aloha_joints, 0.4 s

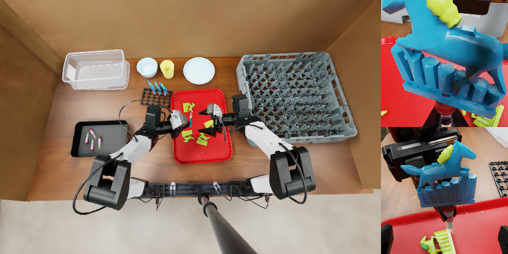R joints 12 91 47 -6 -65 -42, 290 -25 160, 5 94 -33, 99 -10 -11, 84. L joints -14 87 34 14 52 33, 292 32 127, 25 -89 -38, -96 -28 1, 10. Camera 29 30 895, 31 -1 -95, -2 -100 0
[-0.239, 1.513, 0.591, 0.240, 0.907, 0.582, 0.10, 0.211, 1.585, 0.815, -0.103, -1.133, -0.729, 0.91]

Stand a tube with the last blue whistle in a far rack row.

[-0.159, 1.537, 0.601, 0.218, 0.958, 0.634, 0.04, 0.266, 1.766, 1.112, -0.426, -0.935, -0.958, 0.95]
